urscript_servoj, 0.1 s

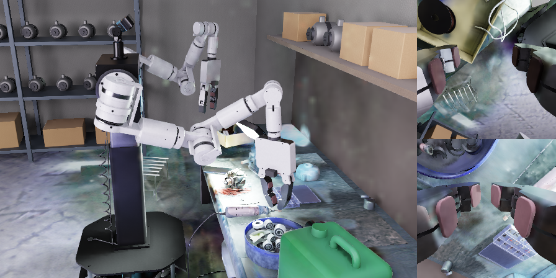R joints 162 -100 -67 -56 150 -116 -55, 601 -432 105, 9 -2 -100, -61 79 -7, 28. L joints -150 -73 113 -105 -69 148 -22, 443 440 259, -8 -2 -100, -65 -76 7, 102. Camera 134 -1829 914, 13 93 -34, 99 -14 0
servoj([2.8227, -1.7431, -1.1615, -0.9716, 2.6150, -2.0326, -0.9631]) # right
rq_move(184) # right
servoj([-2.6098, -1.2715, 1.9686, -1.8390, -1.2114, 2.5846, -0.3878]) # left
rq_move(0) # left

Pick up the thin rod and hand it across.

servoj([2.7655, -1.7667, -1.1996, -1.0358, 2.6326, -2.0678, -1.1557]) # right
rq_move(191) # right
